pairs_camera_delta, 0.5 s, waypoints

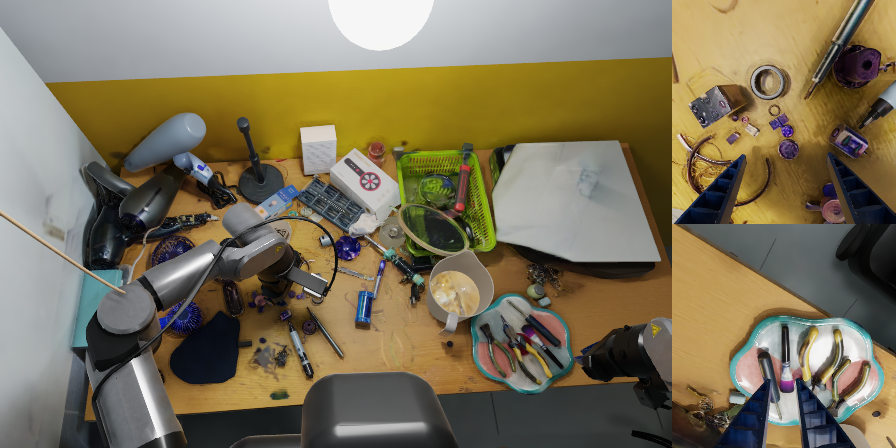R 507 271 981, -10 32 94, -81 52 -26, 20. L -108 154 1117, 18 48 86, -38 84 -39, 65. Camera 1111, 1 -43 -90

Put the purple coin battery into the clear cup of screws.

R: position x=+0 y=+1 z=+0 rotation rx=-0.4 ry=+0.2 rz=+0.0 grip=-1 | L: position x=-1 y=+9 z=+16 rotation rx=-0.5 ry=+0.0 rz=-0.4 grip=-26
